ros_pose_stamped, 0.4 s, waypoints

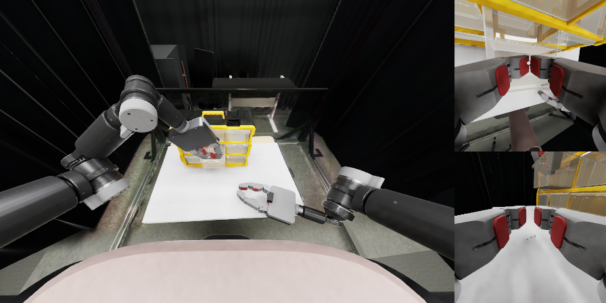R 359 -63 57, 36 93 -4, 93 -37 -1, 23. L 481 46 166, 24 -36 -90, 0 -93 37, 10. Base. Camera 78 -1 669, 66 -1 -75, 0 -100 0
right_pose: {position: {x: 0.3585, y: -0.0625, z: 0.0566}, orientation: {x: -0.598, y: -0.405, z: -0.570, w: 0.392}}
right_gripper: {position: 0.0233}
left_pose: {position: {x: 0.4810, y: 0.0464, z: 0.1663}, orientation: {x: 0.975, y: 0.023, z: 0.117, w: 0.187}}
left_gripper: {position: 0.0098}
base: {forward: 0.0000, left: 0.0000, turn_left: 0.000}

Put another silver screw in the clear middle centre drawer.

right_pose: {position: {x: 0.3585, y: -0.0628, z: 0.0567}, orientation: {x: -0.598, y: -0.404, z: -0.571, w: 0.392}}
right_gripper: {position: 0.0235}
left_pose: {position: {x: 0.4797, y: 0.0456, z: 0.1627}, orientation: {x: 0.977, y: 0.022, z: 0.115, w: 0.176}}
left_gripper: {position: 0.0099}
base: {forward: 0.0000, left: -0.0002, turn_left: 0.001}
